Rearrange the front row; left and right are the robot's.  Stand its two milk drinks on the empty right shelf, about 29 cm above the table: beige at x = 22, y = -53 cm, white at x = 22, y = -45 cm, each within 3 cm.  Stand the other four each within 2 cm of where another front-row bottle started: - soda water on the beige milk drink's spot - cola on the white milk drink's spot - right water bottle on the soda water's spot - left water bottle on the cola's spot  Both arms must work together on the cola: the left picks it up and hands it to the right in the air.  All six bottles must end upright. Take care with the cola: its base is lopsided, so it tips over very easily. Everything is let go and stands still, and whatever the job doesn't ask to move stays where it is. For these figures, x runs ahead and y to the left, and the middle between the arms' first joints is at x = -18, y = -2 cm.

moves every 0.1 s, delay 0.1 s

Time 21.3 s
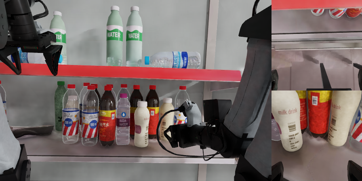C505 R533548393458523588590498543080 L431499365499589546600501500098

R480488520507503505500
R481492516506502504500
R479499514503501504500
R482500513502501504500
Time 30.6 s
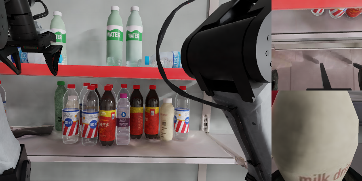C505 R597510377498513599600498502058 L431499365499589546600501500098

R503427493502504501490
R505427493502505501490
R506426493502506500490
R506426500503506499490
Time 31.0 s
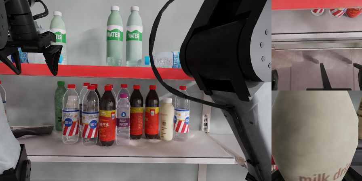C505 R600486376503511599600497498058 L431499365499589546600501500098

R505425506504506497490
R507436523507507495490
R508446537509507493490
R509464542509507494490
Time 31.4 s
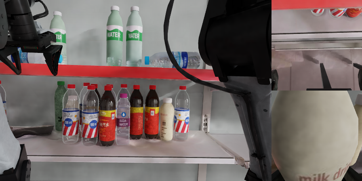C505 R603467381508509599600497492058 L431499365499589546600501500098

R514471540509508493490
R514470528510509492490
R511465526512508490490
R508460528514507489490
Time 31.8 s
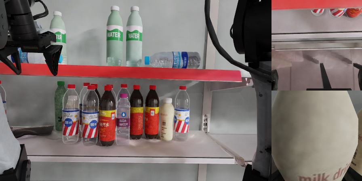C505 R607471397511513599599502488058 L431499365499589546600501500098

R505456526515505488490
R505467522513505489490
R506476516512505490490
R504476509512504490490
